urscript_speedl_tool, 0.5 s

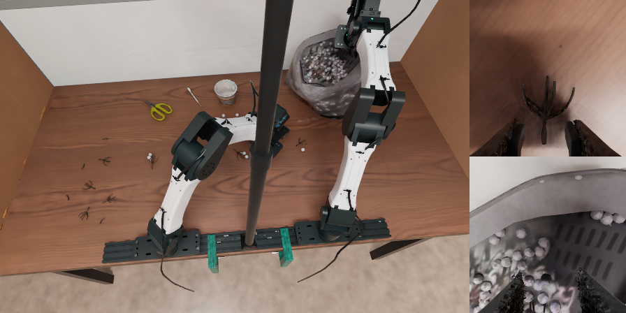R 366 592 797, 13 68 72, 98 0 -17, 33. L 111 857 524, 21 95 22, 71 0 -70, 27. Camera 879, -2 86 51, 100 2 0

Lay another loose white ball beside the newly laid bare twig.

speedl(in_tool([0.000, 0.000, 0.000, 0.00, 0.00, 0.00]), a=5) # right
rq_move(163) # right
speedl(in_tool([-0.035, -0.045, -0.092, 0.06, 0.01, -0.21]), a=5) # left
rq_move(177) # left
